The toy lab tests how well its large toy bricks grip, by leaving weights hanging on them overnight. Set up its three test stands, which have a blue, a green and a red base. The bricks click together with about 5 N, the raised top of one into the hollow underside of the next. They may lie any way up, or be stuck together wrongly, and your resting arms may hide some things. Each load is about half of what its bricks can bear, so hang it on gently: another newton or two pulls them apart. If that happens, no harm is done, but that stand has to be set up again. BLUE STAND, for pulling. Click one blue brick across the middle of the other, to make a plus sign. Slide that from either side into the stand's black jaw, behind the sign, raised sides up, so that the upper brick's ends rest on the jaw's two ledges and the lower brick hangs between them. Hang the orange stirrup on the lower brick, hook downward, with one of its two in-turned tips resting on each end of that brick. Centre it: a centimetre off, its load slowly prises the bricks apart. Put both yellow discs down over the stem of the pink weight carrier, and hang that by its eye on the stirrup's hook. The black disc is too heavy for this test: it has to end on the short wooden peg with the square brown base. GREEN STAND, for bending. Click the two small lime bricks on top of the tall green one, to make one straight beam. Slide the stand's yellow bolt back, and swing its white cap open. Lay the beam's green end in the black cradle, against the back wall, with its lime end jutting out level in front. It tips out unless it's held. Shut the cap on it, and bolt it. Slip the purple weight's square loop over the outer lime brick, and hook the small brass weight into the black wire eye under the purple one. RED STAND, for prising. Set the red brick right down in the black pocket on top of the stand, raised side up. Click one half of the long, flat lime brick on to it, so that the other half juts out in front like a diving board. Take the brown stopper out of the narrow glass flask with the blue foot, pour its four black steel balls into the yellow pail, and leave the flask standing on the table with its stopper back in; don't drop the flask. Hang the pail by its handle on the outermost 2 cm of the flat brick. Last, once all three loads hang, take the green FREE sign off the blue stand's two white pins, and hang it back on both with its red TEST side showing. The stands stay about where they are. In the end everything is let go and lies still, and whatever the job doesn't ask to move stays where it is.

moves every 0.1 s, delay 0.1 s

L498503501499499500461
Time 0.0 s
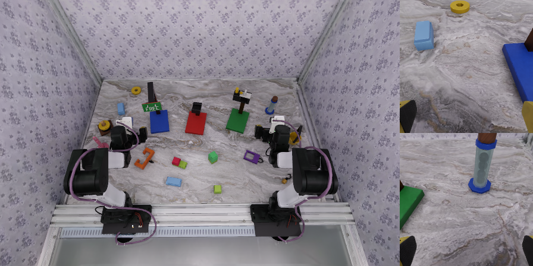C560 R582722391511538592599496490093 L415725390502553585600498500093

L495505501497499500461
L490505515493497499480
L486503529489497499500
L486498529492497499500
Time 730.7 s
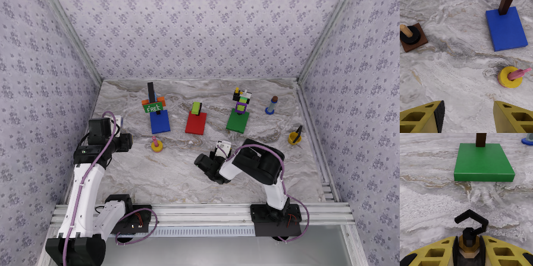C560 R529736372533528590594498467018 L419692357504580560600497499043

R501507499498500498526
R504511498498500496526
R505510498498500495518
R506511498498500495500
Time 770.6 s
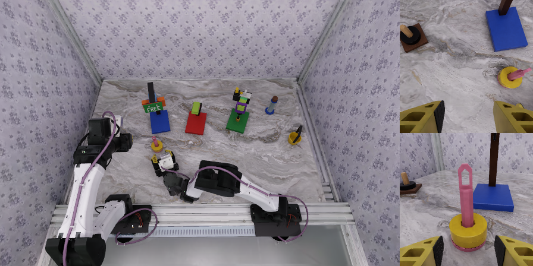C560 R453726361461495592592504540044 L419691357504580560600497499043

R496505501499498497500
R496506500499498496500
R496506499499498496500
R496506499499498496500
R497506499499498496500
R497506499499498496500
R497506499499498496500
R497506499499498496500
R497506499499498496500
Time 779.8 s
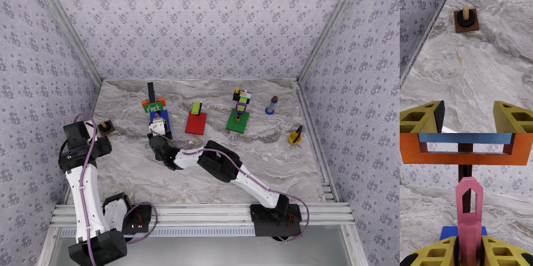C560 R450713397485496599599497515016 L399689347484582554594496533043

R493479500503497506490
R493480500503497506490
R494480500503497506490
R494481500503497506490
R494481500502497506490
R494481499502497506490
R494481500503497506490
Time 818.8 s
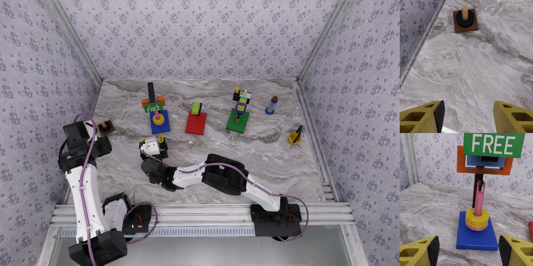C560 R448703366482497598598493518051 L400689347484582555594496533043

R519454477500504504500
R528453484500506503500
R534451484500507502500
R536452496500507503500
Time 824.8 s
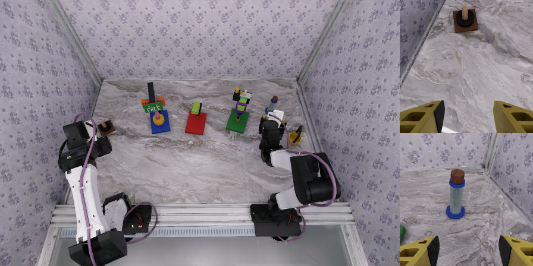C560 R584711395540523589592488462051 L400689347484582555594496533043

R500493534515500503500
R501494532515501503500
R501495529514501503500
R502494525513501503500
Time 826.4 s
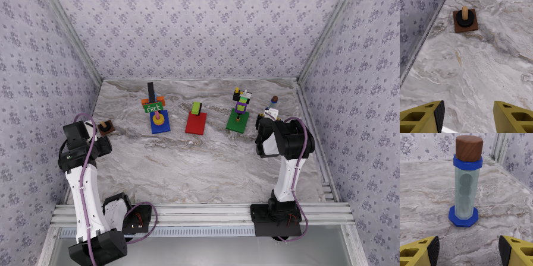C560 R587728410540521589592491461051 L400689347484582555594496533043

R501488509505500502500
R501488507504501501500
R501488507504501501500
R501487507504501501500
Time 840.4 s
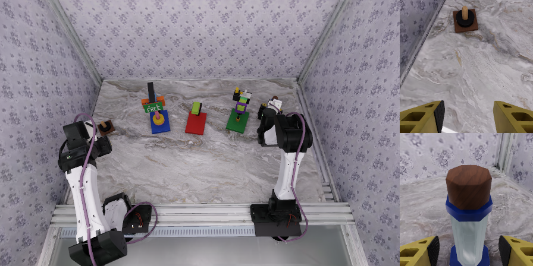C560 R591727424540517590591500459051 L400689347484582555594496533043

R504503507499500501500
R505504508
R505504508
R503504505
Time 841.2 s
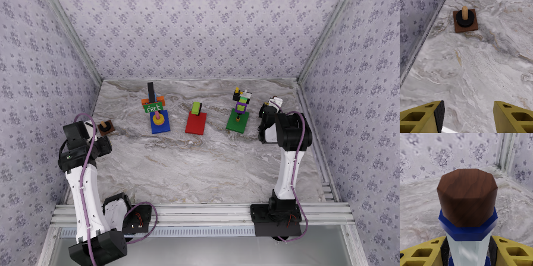C560 R593727427540518590591501459030 L400689347484582555594496533043

R502502500500501500489
R501502500500501500489
R501502500500500500489
R501502500
R501502500
R501502500
R501502500
R501502500
R501502500
R501502500
R501502499
R501502499
R501502499
R501502499
hold
R501502499
R501502499
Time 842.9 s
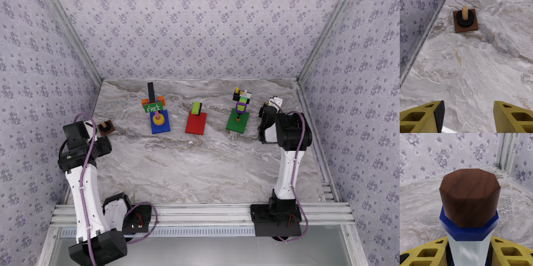C560 R593727428540518590591501459027 L400689347484582555594496533043

R501502499
R501502499
R501502499
hold
hold
R500502499
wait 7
R500488501502500500490
R500475503506500500490
R500460502506500500490
R500446501505500500490
R496440492504502499490
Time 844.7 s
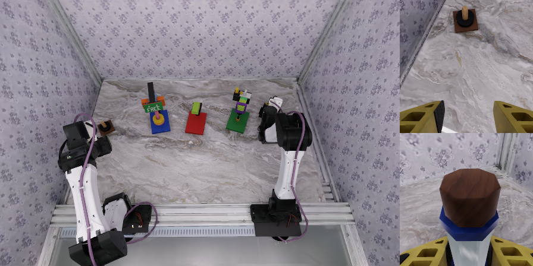C560 R593727427540520589591500459027 L400689347484582555594496533043

R491434486506502499490
R488435476507502499490
R488441469507502499490
R488446464507502499490
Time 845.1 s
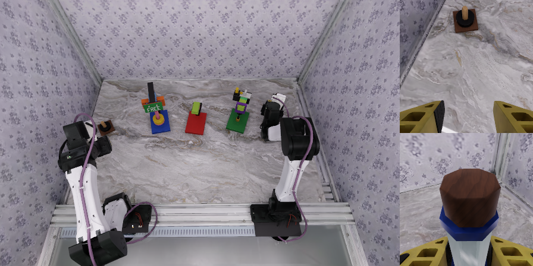C560 R592717422540521589591499459027 L400689347484582555594496533043

R489447462508502499490
R491448461508502500490
R492450460509502500490
R493455459509502500490
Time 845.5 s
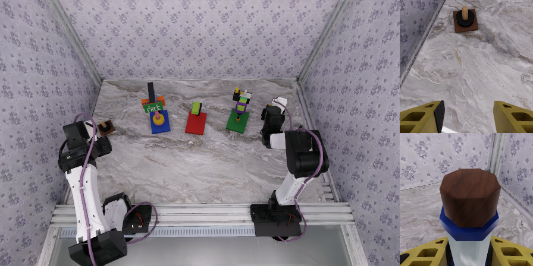C560 R589709410540522589591498459027 L400689347484582555594496533043

R494461457508503500490
R494467456507502500490
R495469456507502500490
R490472460508498501490
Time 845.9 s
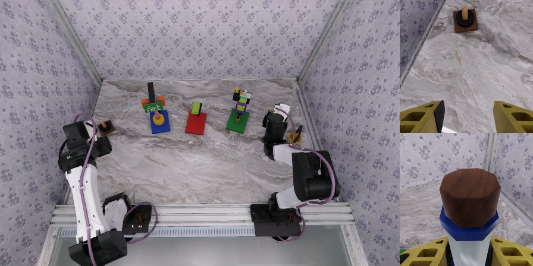C560 R587704397540522589591498459027 L400689347484582555594496533043

R484476464507494501490
R481478468507492501490
R479479470506491501490
R476479474506488501490
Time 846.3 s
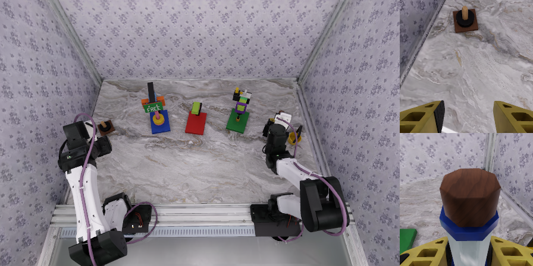C560 R583701384535521591593499464027 L400689347484582555594496533043

R474480477505487501490
R469481478505483501490
R464481478504480500490
R464477482505480499490
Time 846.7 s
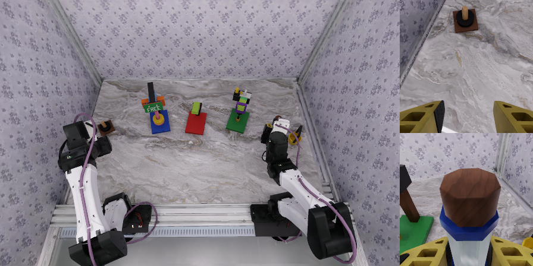C560 R576699377523521595597501477027 L400689347484582555594496533043

R467473486506481498490
R470472488506482497490
R471467489507483497490
R464462486509479498490
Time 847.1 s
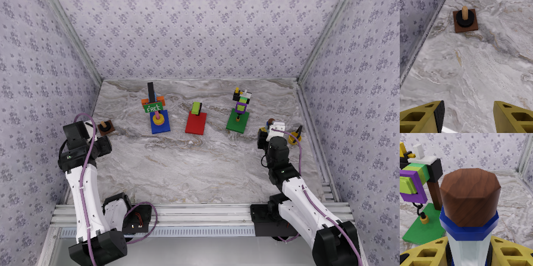C560 R569697373509522597600500491027 L400689347484582555594496533043

R457458483510475499490
R465458487511480500490
R462457487511479501490
R459458485510477501490
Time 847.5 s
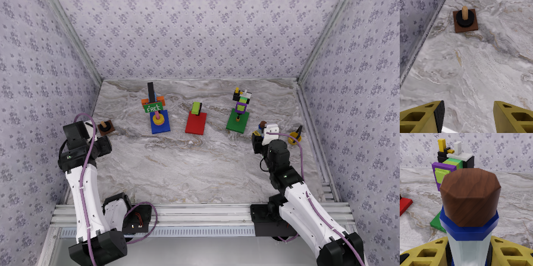C560 R559695368490523597599499511027 L400689347484582555594496533043

R466459488511481502490
R462459489510479502490
R457463491509478501490
R461464493509481501490
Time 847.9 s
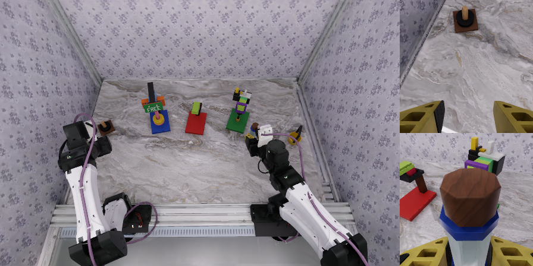C560 R551694365474525593596499527027 L400689347484582555594496533043

R459457496512480503490
R458452498515480505490
R459446499517481507490
R453441500519480508490
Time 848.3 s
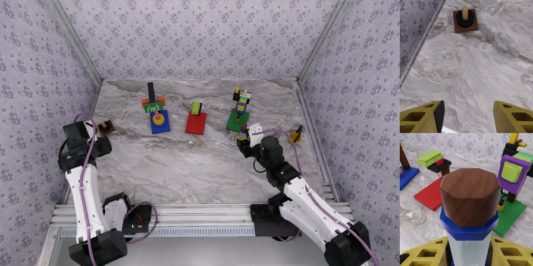C560 R539696364458532585589499545027 L400689347484582555594496533043

R449438502520479509490
R459440502520483509490
R471442501520488510490
R467442500520487510490
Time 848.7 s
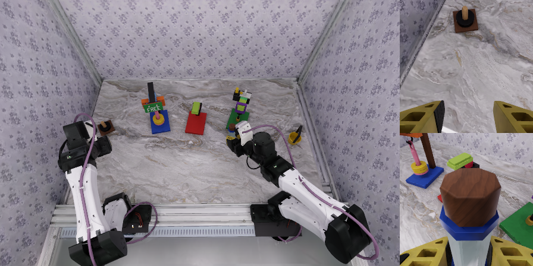C560 R530695365447531579583500556027 L400689347484582555594496533043

R455444500519483510490
R459446500518484509490
R458446498519484511490
R457445498519483512490
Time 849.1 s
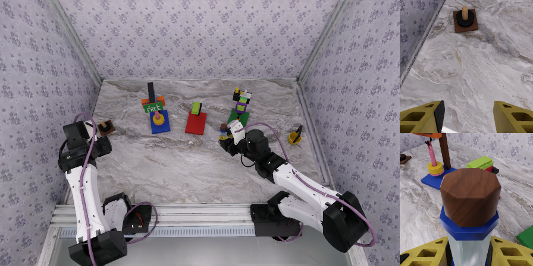C560 R520696365437531572575501566027 L400689347484582555594496533043

R450448496518481512490
R449450495517481513490
R454452496518483513490
R458454498518485514490
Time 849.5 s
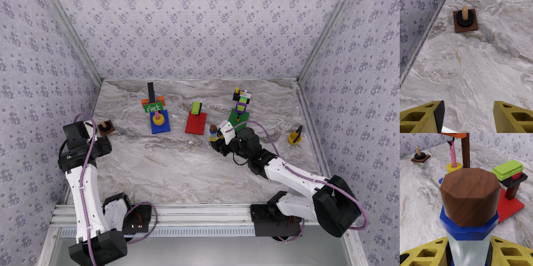C560 R508698364427530561565503576027 L400689347484582555594496533043

R469460498517488513490
R477463498516491512490
R483464497515492512490
R486468496514493510490
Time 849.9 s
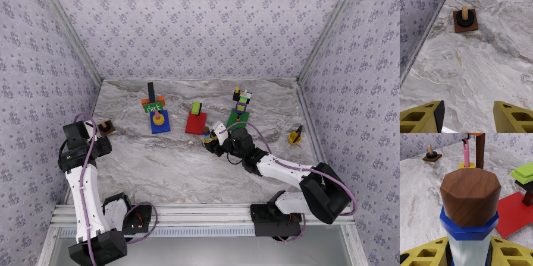C560 R503701365423528557560503580027 L400689347484582555594496533043

R488470494513494509490
R490473494512495508490
R490474495512495508490
R490475495512495508490
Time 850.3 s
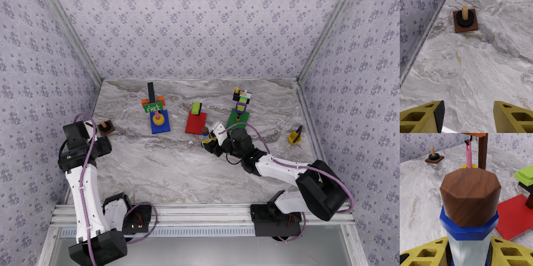C560 R503702365422527556559504580027 L400689347484582555594496533043

R490476495511495507490
R490475495511495507490
R490475496512495508490
R490473495512495508490
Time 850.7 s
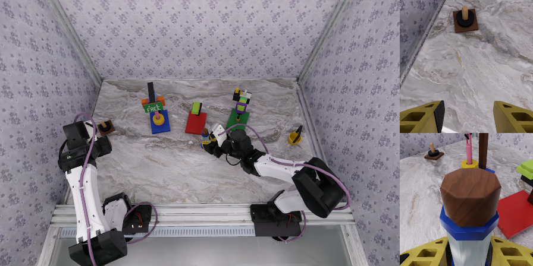C560 R503705365422528556559504581027 L400689347484582555594496533043

R491471495512495508490
R491467496512496508490
R490466496513496508490
R490466496512496508490
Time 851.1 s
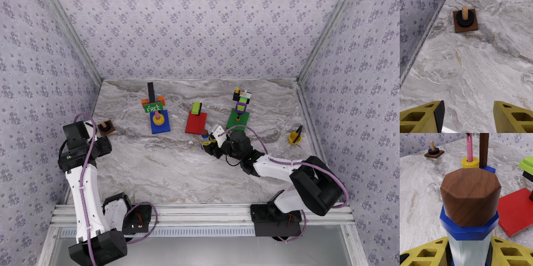C560 R503707364422529555559504581027 L400689347484582555594496533043

R491466496512496508490
R491467496512496508490
R491467496512496508490
R491467496512496508490
R491467496512496508490
R491467496512496508490
R492469497511496507490
R494472498510497507490
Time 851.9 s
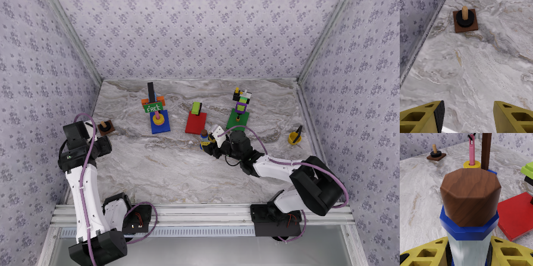C560 R501704364420525555557502582027 L400689347484582555594496533043

R496477499508498506490
R497482500506499504490
R498484499505499504490
R498485499505499503490
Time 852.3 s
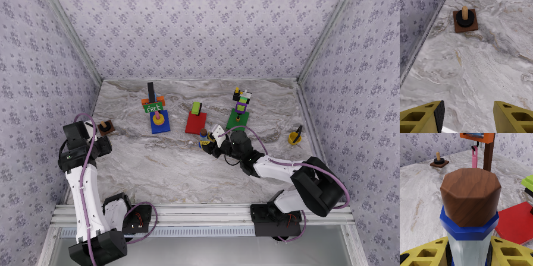C560 R501702364419522555556501583027 L400689347484582555594496533043

R498485499504499504490
R498485500504499504490
R498485499504499504490
R499485500504500504490
R499485500504500504490
R499485500504500503490
R499485500504500504490
R499485500504500504490
R499486500504500503490
R499486500504500503490
R499486500504500503490
R499486500504500503490
R499486500504500503490
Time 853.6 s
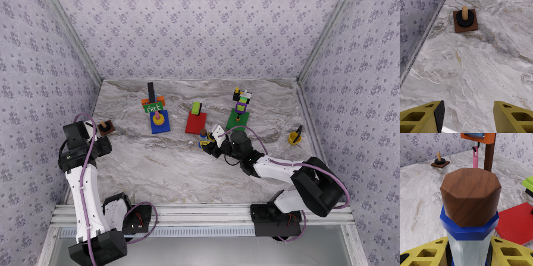C560 R501702363419521554556501583027 L400689347484582555594496533043

R499488500504500503490
R499491501503500502490
R500495501
R500497501
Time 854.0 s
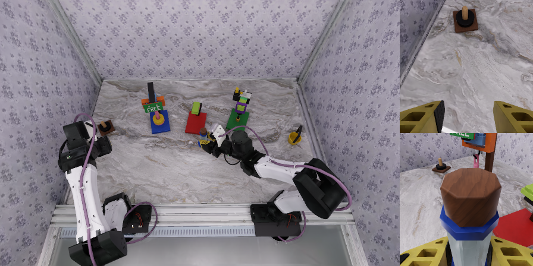C560 R500699363418518555555500583027 L400689347484582555594496533043

R500497501
R500498501
R500497501
R500497501
R500498501
R500498501
R500498501
R500498501
R500498501
R500498501
R500498501
R500498501
R500498501
R500498501 L502503503501501500500
R500498501 L504507506501503500500
R500498501 L516505509503510499500
L527502512504518498500
L537496513507524498500
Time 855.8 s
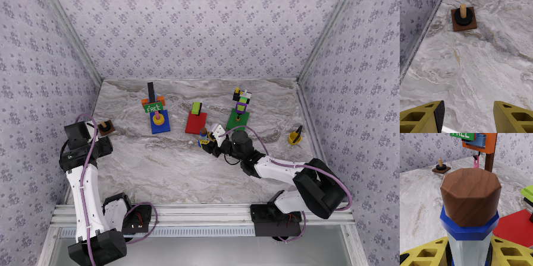C560 R500699363418518555555499583027 L402691348488583555596495528043

L541493513508527497500
L537491512508525498500
L531490513507522498500
L527488514507519498500
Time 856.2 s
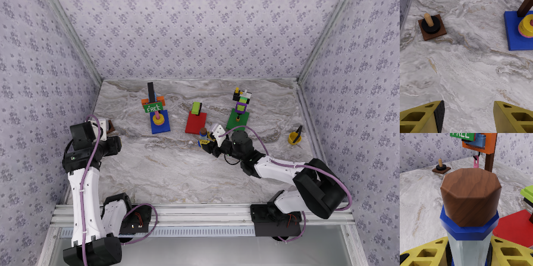C560 R500699363418518555555499583027 L411689351503580560599492506043

L526486514508518499500
L532484517509522498500
L538482519510525498500
L544481521511528497500
